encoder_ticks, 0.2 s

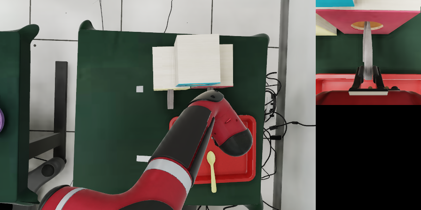R joints 2 -8 -28 68 -115 -31 223, 627 -182 82, 27 0 -96, 1 -100 0, 15. Camera 666 35 1050, -2 -1 -100, -1 -100 1
2072,1960,1726,2817,744,1693,4591,15

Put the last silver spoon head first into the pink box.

2070,1993,1725,2768,725,1690,4623,0
